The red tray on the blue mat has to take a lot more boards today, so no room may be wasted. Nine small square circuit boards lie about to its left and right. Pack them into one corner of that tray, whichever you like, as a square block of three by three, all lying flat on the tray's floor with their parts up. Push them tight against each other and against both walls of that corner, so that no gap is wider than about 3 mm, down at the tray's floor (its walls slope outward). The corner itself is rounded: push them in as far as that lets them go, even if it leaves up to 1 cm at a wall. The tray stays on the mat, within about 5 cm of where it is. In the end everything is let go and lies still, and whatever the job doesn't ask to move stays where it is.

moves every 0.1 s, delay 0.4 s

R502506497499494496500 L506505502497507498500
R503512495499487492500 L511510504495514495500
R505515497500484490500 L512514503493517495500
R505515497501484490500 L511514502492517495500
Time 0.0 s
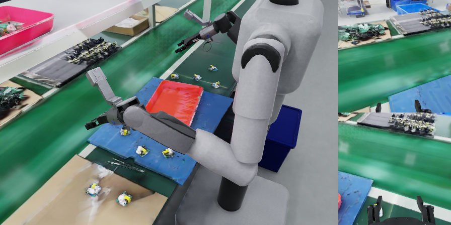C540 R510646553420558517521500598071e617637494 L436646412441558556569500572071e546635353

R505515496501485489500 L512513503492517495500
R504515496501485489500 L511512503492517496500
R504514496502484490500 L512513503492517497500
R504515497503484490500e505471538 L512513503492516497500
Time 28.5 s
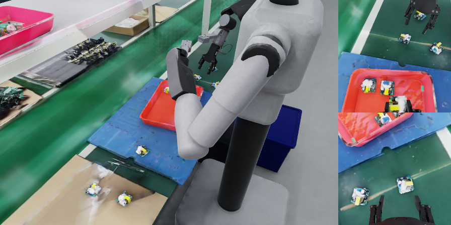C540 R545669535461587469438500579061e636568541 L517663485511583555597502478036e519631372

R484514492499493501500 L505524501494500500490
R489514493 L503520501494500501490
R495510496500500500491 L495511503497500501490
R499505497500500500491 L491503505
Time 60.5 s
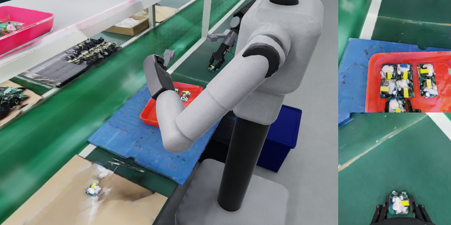C540 R560678557455587478457500590036e638564540 L498674482516587547595500469037e506622372

R492470493498497503490 L495470492501499501528
R488462490498496505490 L494469488501498501528
R481469483498493505490 L492480480501495500519
R477480477499491504490 L490490474502492500500
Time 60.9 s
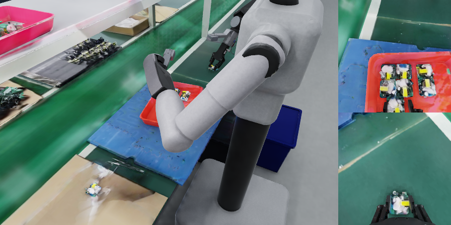C540 R560675556455586477455500589036e639562539 L498671481516587547595499469042e505621371

R479488479499492503490 L492499475501493499500
R479493477498492503490 L493501472501492499500
R476498475499491502490 L490500467502490500500
R472499469499489502490 L489502463502489500500
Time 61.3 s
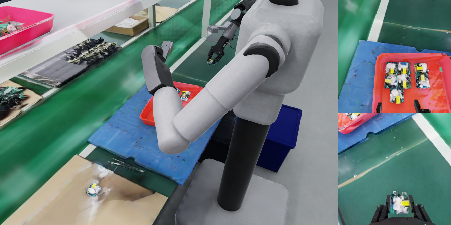C540 R554664550452583471448500585036e640560538 L494662475512586550597500476069e505620364

R481497480499493502490 L494502476501493499500
R481497481499493501490 L495502477501494499500
R479499477500491500490 L492500471502491500500
R471498470499489502490 L489501464501489500500
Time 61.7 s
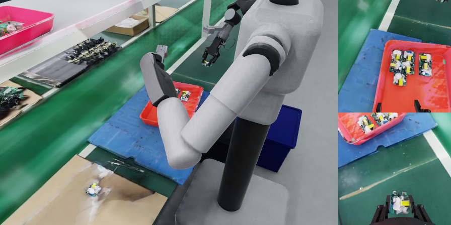C540 R546663540455581464438500578036e638564540 L490662463506585553599501488069e511621353

R480497479499493501490 L494502475501493499500
R480497480501493500490 L493502475501493500500
R477498476502491499490 L491501469502491500500
R471497468501489500490 L490501464501490500500
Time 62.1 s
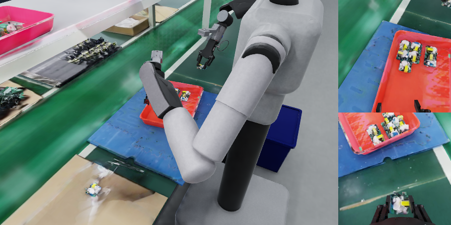C540 R538663532459581458429501570036e634570542 L487662453500583555600500500069e519621344

R479497478501493501490 L494502474500493500500
R479496479501493500490 L494501475501493500500
R477498477503491499490 L491501470502491500500
R470496469503489500490e469531500 L489502464501489500500
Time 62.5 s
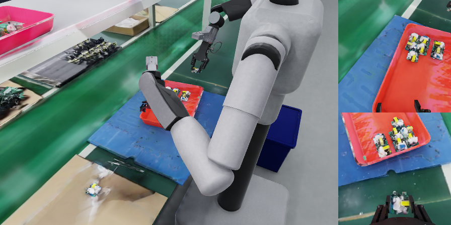C540 R532663524465582456423501563037e629577543 L484662443494582557599500510069e527620337

R479497478502492500490e478522499 L494502475500493500500
R482498480500494500490 L493501475501492500500
R484500483502494499490 L490500470501490500500
R480498477502492499490 L488502463500488500500
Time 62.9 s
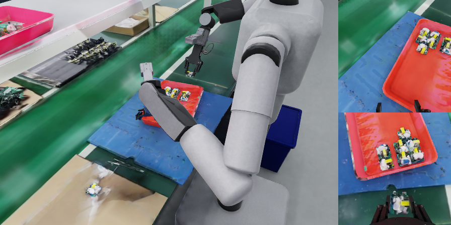C540 R524663516472585455416500554037e620585545 L480662432487581557598500522069e536618330

R486498484501495499490 L493501477500493500500
R493498493 L492501477500493500500
L489500472500490500500
L486501465500488500500
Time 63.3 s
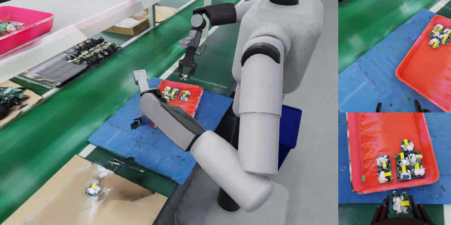C540 R517663508477586455411500545036e612591544 L475662421480580556594500534069e545617326

Re499493503 L492501477500492500500e511494495
Re498492503 L491502477499492499500e508494495
R499499502 L487502471498490499500
R499499502 L483501465498487499500
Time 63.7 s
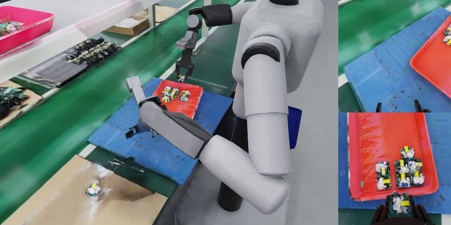C540 R514662505479586454410500543036e607593544 L471662410473580553589500546069e552616325

L491501478499492499500
L490501478499492499500
L486501472499489499500
L483501466498487499500
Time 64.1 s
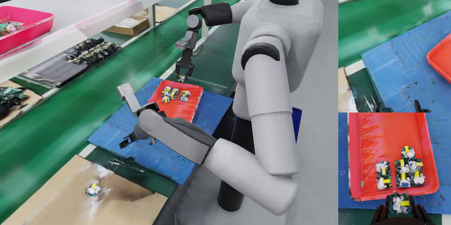C540 R514662505479587455410501543036e607591545 L465662398466581547581500559069e556615324

L483501467499487498500e500501501
Re499493502 L482500466499487498500e498501500
Re499492502 L482500465498487499500
L482499467498488499500
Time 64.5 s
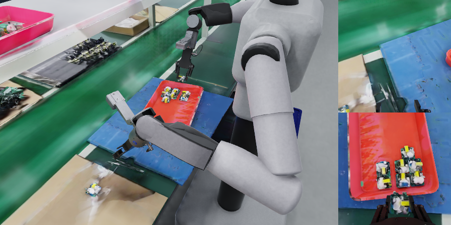C540 R515662505479587455410501543036e607591545 L460663388461583540571500570069e558616325

L483500470499488498500
L484499473499490499500
L488499480500492500500
L491499483500493499500
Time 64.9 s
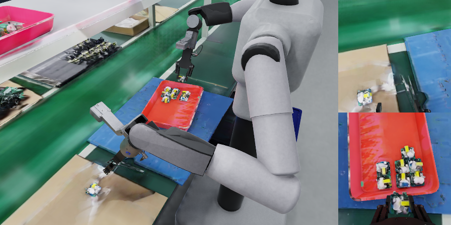C540 R514662505479587455410501543036e607590545 L454663375457585531558500582069e557618326

L493500486500494499500e494489489
L494500484498496499500
L496501489499497499500
L496500491499497500500
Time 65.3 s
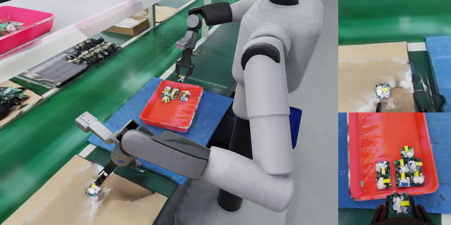C540 R514662505479587455410501543036e606589545 L449663367455585526547498588069e555618327

Re499494502 L497500492
Re499493502 L497500493499498500500
L497500493499498499500
L497500493499498499500
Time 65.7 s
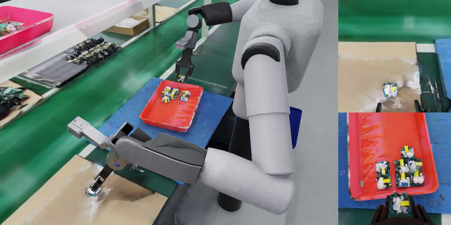C540 R514662505479587455410501543036e606589545 L447663362454586523543499590069e553616325

L498501494
L500501497
hold
hold
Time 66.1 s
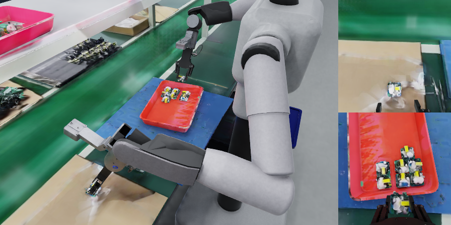C540 R514662505479587455410501543037e606588546 L445663359454587520540500592069e552615324

hold
R497500488 L492509502500502500491
R494501476 L484519504500503500491
R493501464 L482524504500503500494
R494502461 L483524505500503500500e481491495
R496501468 L488517503e484490494
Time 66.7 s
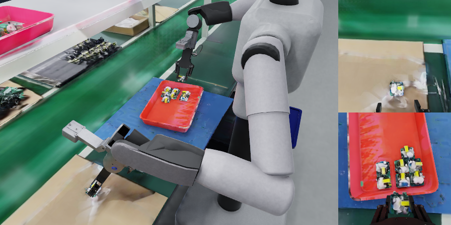C540 R514662505479587455410500544037e605588546 L444664359454587520540500592067e550613323

R495501468 L492513501
R493501466 L493511503
R495501466 L494510503
R496501467 L496505501500500501492
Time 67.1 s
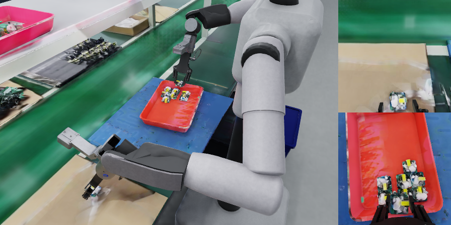C540 R511663493479587455410500543037e601591545 L438672361455586522543499590061e545612322

R495502467 L498502500500500501492e496492495
R496505470 L500501500500500500486e496490493
R498508478e491516491 L501502498498501499490
R500517490e498515493 L501501499499500500475
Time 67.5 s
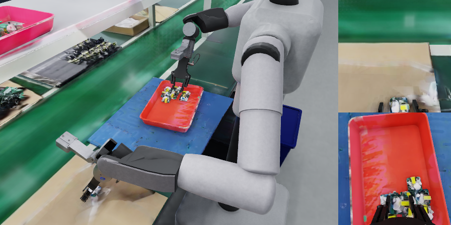C540 R509663482479587455410500543037e596594543 L436677362455587522544499590060e542611322

R501522496 L500500499500500500480
R502522502 L500500500500500500487e498494496
R503518501 L500500500500500500490e497492495
R497510503 L503493502500502501490
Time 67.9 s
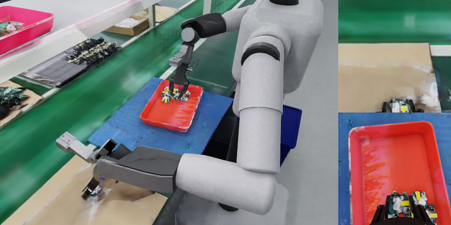C540 R507667472479587455409500543037e591599540 L436677362455587522544500590039e541608320

R491504506 L505486506500503502490
R489500507 L507475512501505503490
R490499506 L509470516502506503490
R494500502 L507477512502505503490
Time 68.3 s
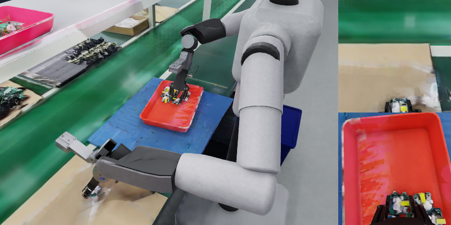C540 R507674474479587455410501543037e591602539 L436676362455586523544500590036e541606319

R499501501501494501490 L511484517501507502490e504485491
R504502501500488501490 L516487524501509502490e503483491
R503501502500489500490 L515488523500509502490
R500501502501495500507 L517495524501510501490
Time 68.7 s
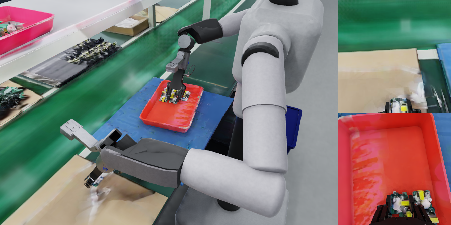C540 R503674476479587455410501543037e589601539 L439666367453584528550499587036e543603317

L518498529501512502490
L520500531500512501490
R500500499500500500514 L522501532500512500490
R500500499500500500505 L521500533501513501490
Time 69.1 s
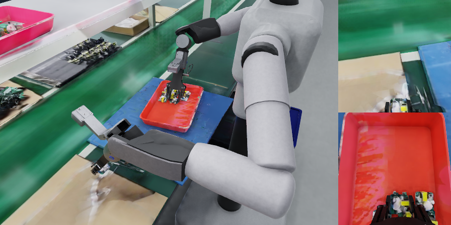C540 R504674477484587453405500531037e587600539 L444662376455582535560499580036e544599314

L521501532501513501490
R501494501 L521501531501512501490
R501487502 L521500532501512501490
R500483503 L521500533501513501490
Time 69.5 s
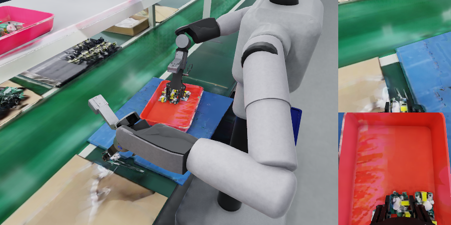C540 R504674477484587453405500531042e587600539 L451662387459581542572500570036e543596313

R500480506500500500528 L520499533500513500490
R502479508500501500528 L520499532500513500490
R501478509500501501519 L520498533500513501490
R504485513499503501500 L520499533500513501490e482503506
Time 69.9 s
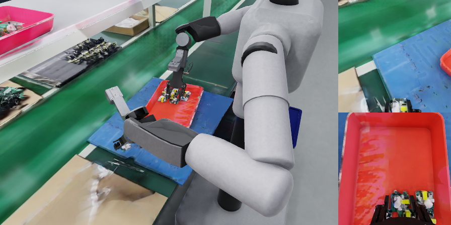C540 R505672477485587453405500531042e588599540 L460662400466580550582499557036e540594313

R505491519499505501500 L519498533500513500490e482507509
R507496522499505500500 L519498533500512500490
R509497526498506501500 L518497533499512501490
R510499530497508501500 L519497534499513500490
